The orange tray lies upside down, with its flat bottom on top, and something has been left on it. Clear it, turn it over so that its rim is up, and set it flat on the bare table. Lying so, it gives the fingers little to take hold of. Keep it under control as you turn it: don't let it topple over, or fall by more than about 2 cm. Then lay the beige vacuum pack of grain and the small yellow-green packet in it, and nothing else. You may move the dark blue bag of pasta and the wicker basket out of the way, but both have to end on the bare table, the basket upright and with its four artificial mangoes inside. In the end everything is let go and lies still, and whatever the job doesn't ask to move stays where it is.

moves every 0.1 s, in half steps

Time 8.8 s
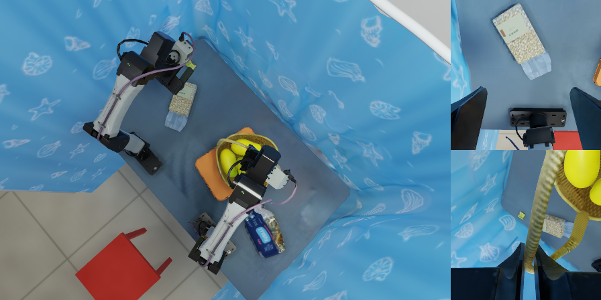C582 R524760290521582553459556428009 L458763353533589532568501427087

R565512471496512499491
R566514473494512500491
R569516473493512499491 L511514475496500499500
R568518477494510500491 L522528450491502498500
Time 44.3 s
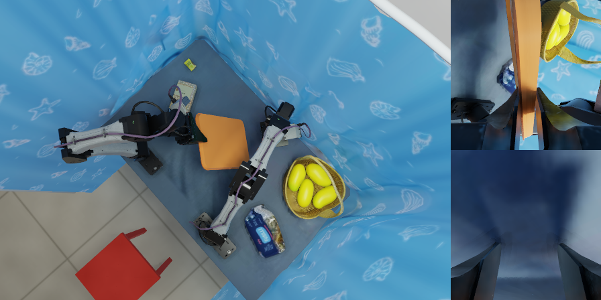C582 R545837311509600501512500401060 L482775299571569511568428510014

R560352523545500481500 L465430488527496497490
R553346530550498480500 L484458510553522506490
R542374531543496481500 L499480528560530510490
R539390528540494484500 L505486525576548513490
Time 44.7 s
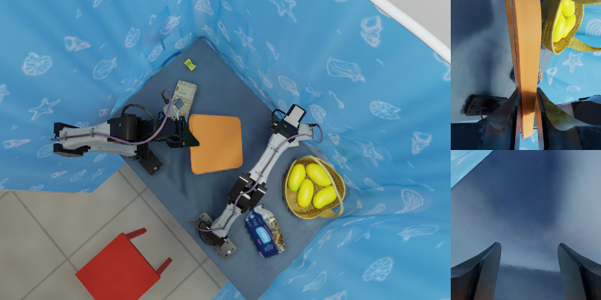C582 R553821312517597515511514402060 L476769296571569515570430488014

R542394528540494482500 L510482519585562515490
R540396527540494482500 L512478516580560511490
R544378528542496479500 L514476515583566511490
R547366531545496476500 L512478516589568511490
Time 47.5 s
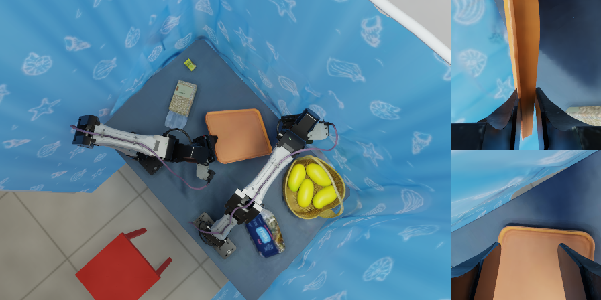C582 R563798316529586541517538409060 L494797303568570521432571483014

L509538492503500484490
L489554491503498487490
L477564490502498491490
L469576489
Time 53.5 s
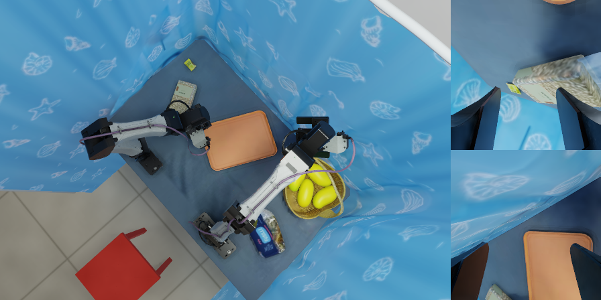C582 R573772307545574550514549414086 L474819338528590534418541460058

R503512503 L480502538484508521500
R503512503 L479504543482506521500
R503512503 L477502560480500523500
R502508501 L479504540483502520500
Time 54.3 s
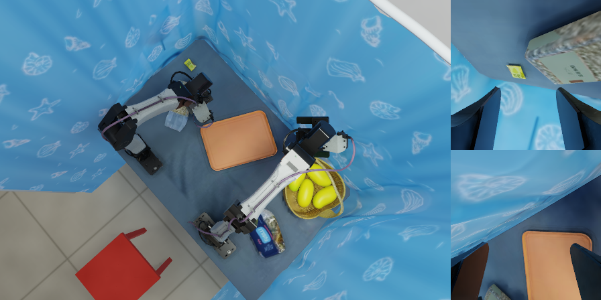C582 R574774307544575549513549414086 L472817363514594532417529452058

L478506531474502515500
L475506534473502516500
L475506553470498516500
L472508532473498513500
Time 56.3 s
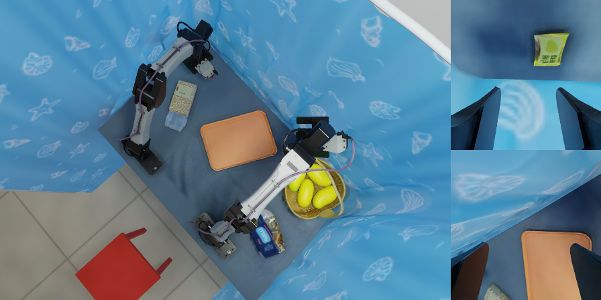C582 R574774307544575549513548413086 L467828402499599512424507435058

L485530468473496500500
L485530468476496500500
L485526468476496500500
L486520467476496500500
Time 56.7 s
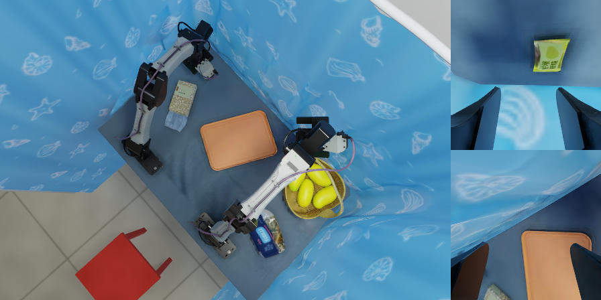C582 R574774307544575549513548413086 L467830402498599510424506435058

L486518467477496499500
L485516468479496500500
L485514466479498500500
L485514466479498500500
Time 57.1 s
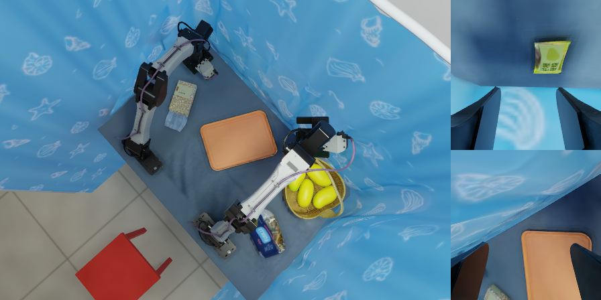C582 R574774307544575549513548413086 L467831402499600509424506435058

L485514468480498501500
L487512470482498503500
L490506475486500504500
L493500483492500503500
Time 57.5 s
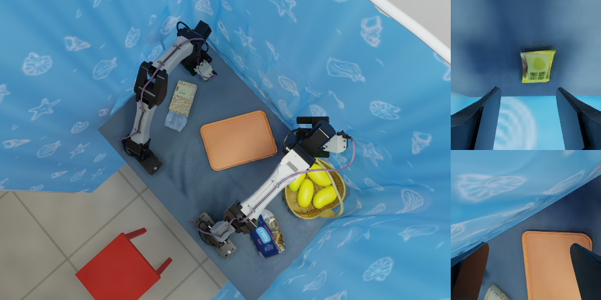C582 R574774307544575549513549414086 L466833399499600502425501434058

L497496492
L498498496
hold
hold
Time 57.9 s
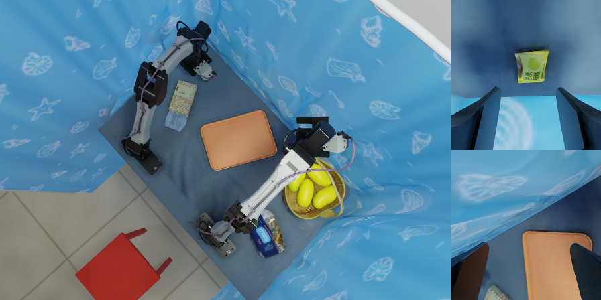C582 R574774307545575549513549414086 L465832398498600500425499434058

hold
L498504499501494498500
L495508496501486498500
L495514496501488498500
L497520497501492498500
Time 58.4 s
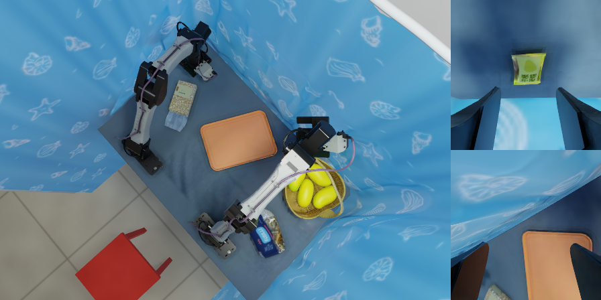C582 R574773307545575549513549414086 L465833397498600499428498431058

L500520503
L502520507
L503522508
L502524507
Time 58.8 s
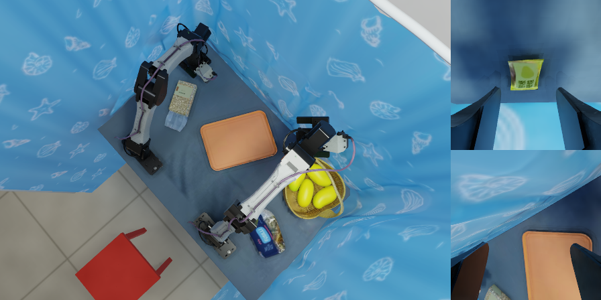C582 R574773307545575549513549414086 L464835397498600499429498430058

L503526508
L502530507
L502530507
L503532505
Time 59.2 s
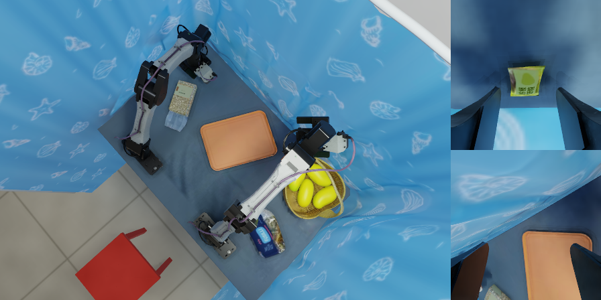C582 R574773307545575549513549414086 L464837397498600499429498430058

L502532507
L502532507
L502532507
L502532507
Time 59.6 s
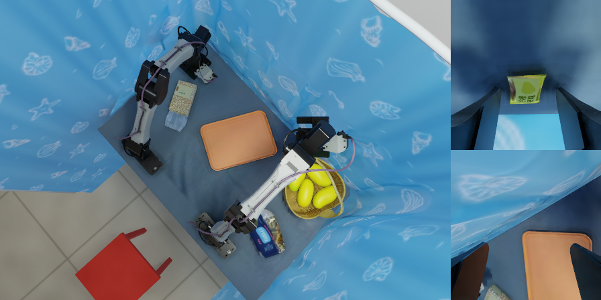C582 R574773307545575549513549414086 L464839397498600499429498430058

L500500500500500500500
hold
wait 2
L500502500500500500460
L500502500500500500460
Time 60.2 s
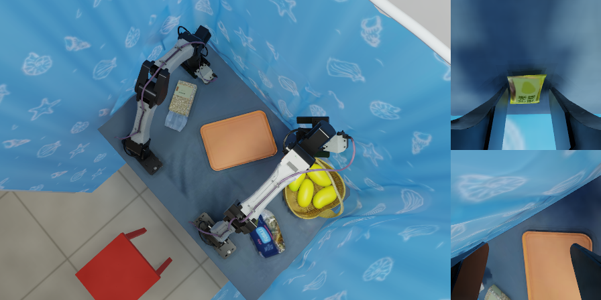C582 R574774307544575549513549414086 L464839397498600499429498430035

L500500500500500500472
L500502500500500500487
L500502500500500500487
L500500500500500500487
L500478500
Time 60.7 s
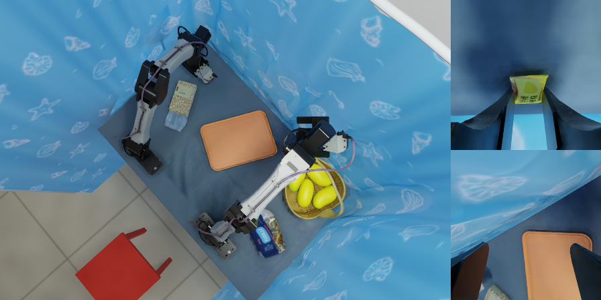C582 R574774307544575549513549414086 L464839397498600499429498430028

L500456500
L500458500
L500468500
L498480496
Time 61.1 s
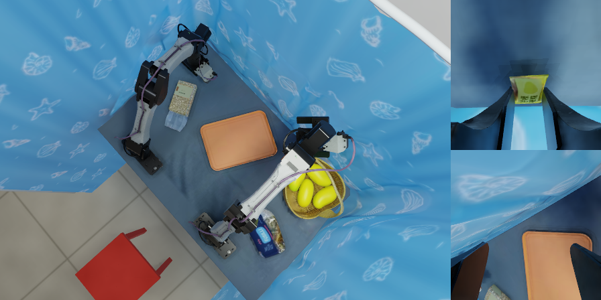C582 R574774307544575549513549414086 L464836397497600499429497430028

L498482499
L502482501
L502482501
L502482501
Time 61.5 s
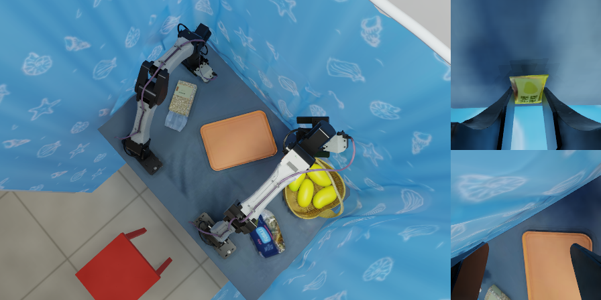C582 R574774307544575549513549414086 L464836396497600498429496430028

L500484503
L502484504
L502484504
L502486504
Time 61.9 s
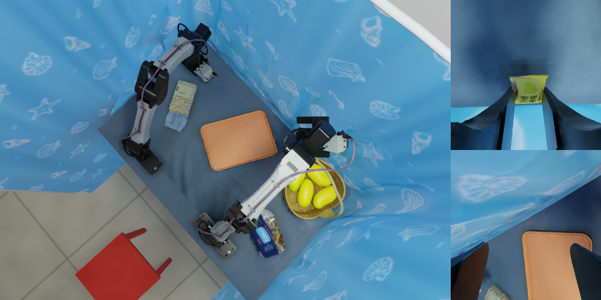C582 R574774307544575549513549414086 L464836397497600498429496430028

L502488501
L502490501
L502494501
hold
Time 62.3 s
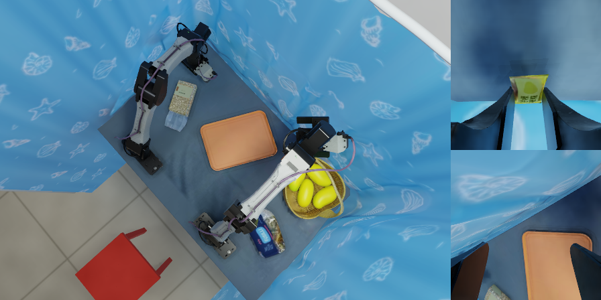C582 R574774307544575549513549414086 L464834397498600499429498430028

hold
hold
L508470478500488500490
L517436456500474500490
L525438432500468500490
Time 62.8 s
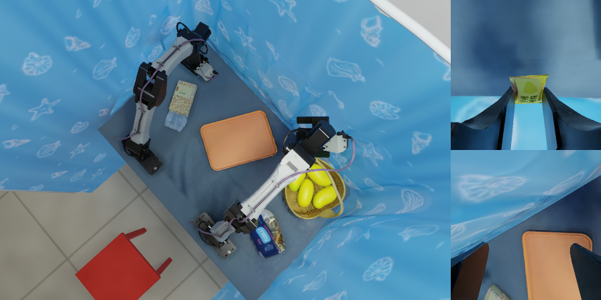C582 R574774307544575549513549414086 L465829394498600499434498425028

L537452415503468500490
L537482405499468502490
L519508426495474503490
L518520434495474503490
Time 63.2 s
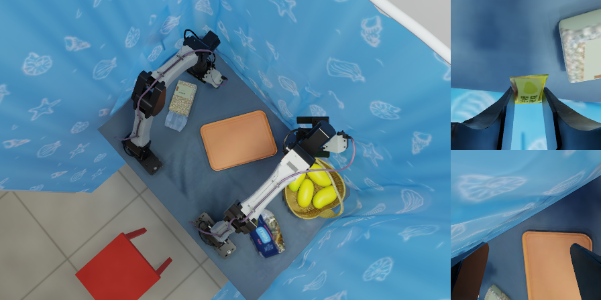C582 R574774307544575549513549414086 L471823382498600500443499418028

L522522429497472503490
L528516419500470500490
L533510444504478498490
L534510445505476497490
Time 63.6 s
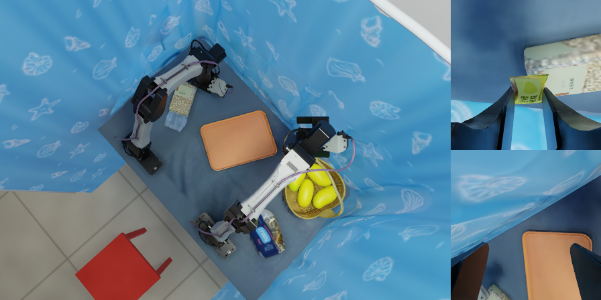C582 R574774307544575549513549414086 L474824370496600498453496412028

L534514442505472497490
L535518427504468498490
L532516445505476497490
L534514445504476495490
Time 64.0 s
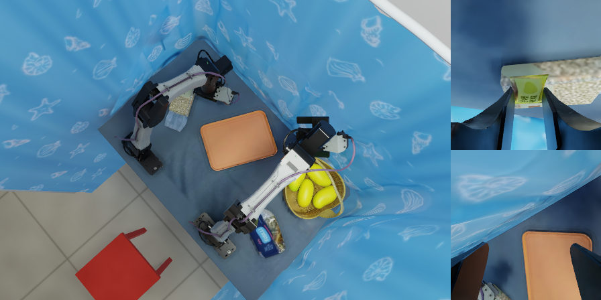C582 R574774307544575549513549414086 L477824361495600498462496407028

L534516442504472495490
L536516428504470495490
L531516443504478495490
L534516440504476495490
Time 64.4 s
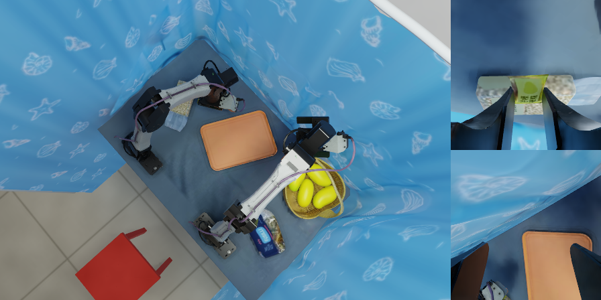C582 R574774307544575549513549414086 L481825350496600499474498404028

L535516438504472495490
L539518425503468497490
L533516441503476497490
L530516441503474497490
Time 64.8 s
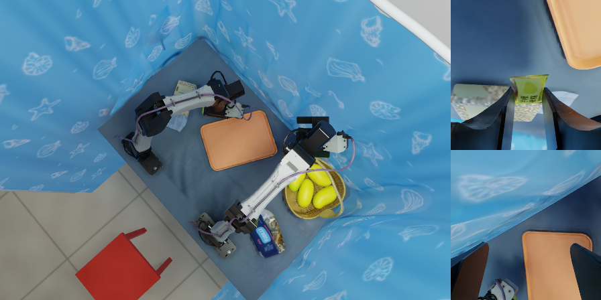C582 R574774307544575549513549414086 L486826340495600499483499401028

L531516437503472497490
L534518424503468497490
L531516440504476495490
L530518438503474497490
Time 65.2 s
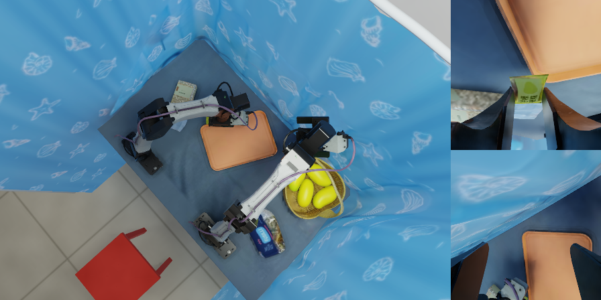C582 R574774307544575549513549414086 L490826329495600500496500400028

L532518435503472497490
L537518424501470496490
L531518440501478496490
L535520438501476496490
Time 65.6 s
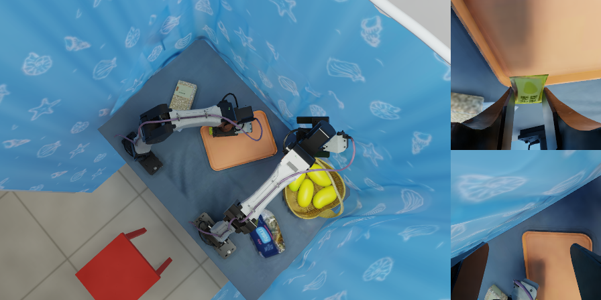C582 R574774307544575549513549414086 L493826319496600500506500400028

L538522435503472497490
L544524425503468497490
L541524440503476497490
L541532440501474498490
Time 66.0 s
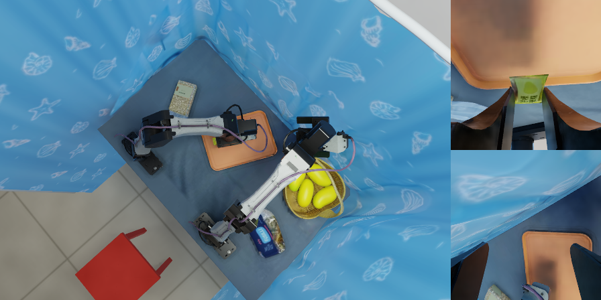C582 R574774307544575549513549414086 L496825309498600500517501401028

L540542436502472501490
L540546436502472501490
L537558439502474501490
L536568449500474500490
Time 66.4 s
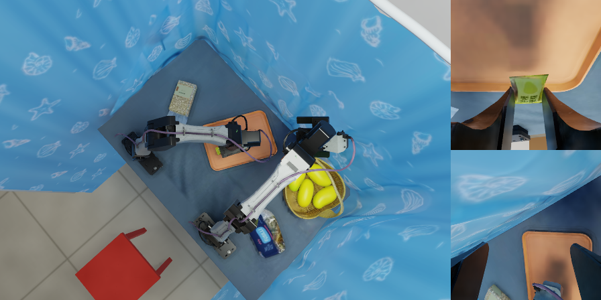C582 R574774307544575549513549414086 L499827299498600500528501404028

L531572471500478500490
L524574484501486498490
L516564490501494498490
L509558492
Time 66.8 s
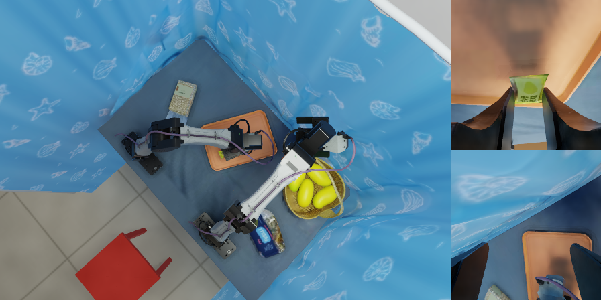C582 R574774307544575549513549414086 L502832297499600500537501407028

L505552494500500503515
L502548494500500506515
L500548494500500506512
L498546493500500506500
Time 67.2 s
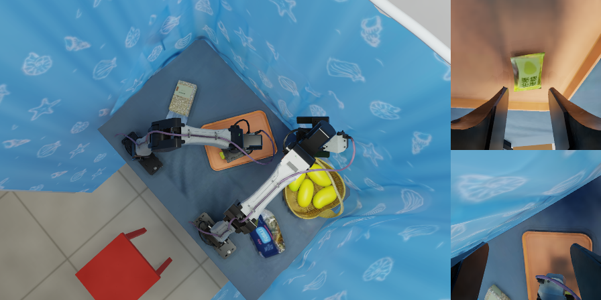C582 R574774307544575549513549414086 L503833296500600500538500407041

L500546494500502506500
L497538495500502506500
L500508497
L501478498
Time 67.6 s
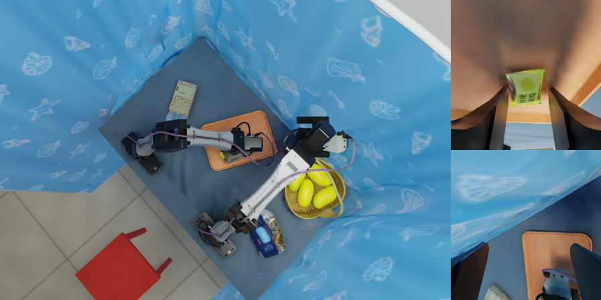C582 R574774307544575549513549414086 L503838296497600500537501407041

L503452500
L504430501
L486422522498492496540
L466420545495482493540
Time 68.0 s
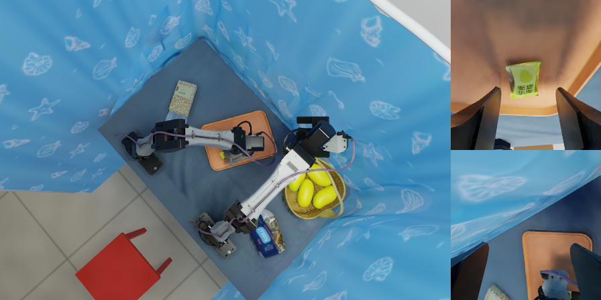C582 R574774307544575549513549414086 L504835296498600500537501407057

L449424556492476493529
L441432574492472491507
L440448572492472491500
L438460568492474491500
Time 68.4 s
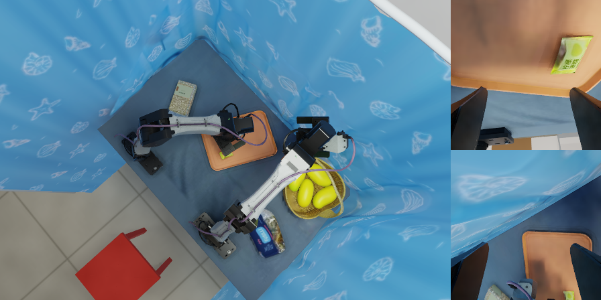C582 R574774307544575549513549414086 L494828308501600496552497415086

L445462569493476486500
L454462571494478482500
L457462574497480479500
L460464574498482477500
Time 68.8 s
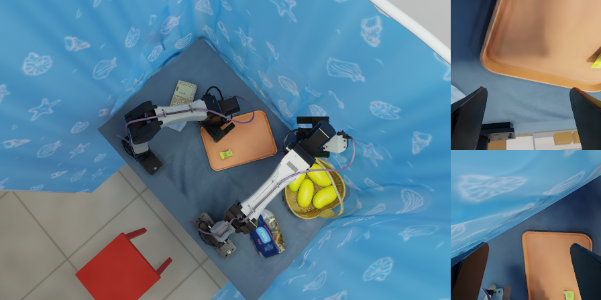C582 R574774307544575549513549414086 L485826317504600494565493424086

L458466575498482477500
L460466574500484479500
L458466575501484477500
L457468574503484479500
